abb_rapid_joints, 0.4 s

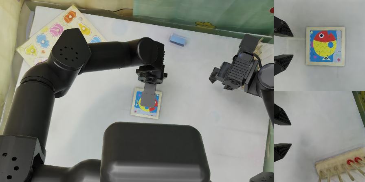R joints -19 -36 31 -83 -115 49 -71, 365 -251 122, 0 0 -100, -34 -94 0, 41. L joints -63 7 -114 -58 -34 -21 -49, 353 0 65, 0 0 -100, 2 100 0, 40. Camera 107 19 1331, 15 2 -99, 13 -99 0
T_ROB_R: MoveAbsJ [-19.4,-36.4,31.2,-82.9,-115.0,48.7,-71.0], vmax, fine, tool0;
T_ROB_R: g_MoveTo 41.0;
T_ROB_L: MoveAbsJ [-63.4,6.8,-113.8,-58.2,-34.4,-21.2,-49.4], vmax, fine, tool0;
T_ROB_L: g_MoveTo 40.3;

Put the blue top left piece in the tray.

Stop;
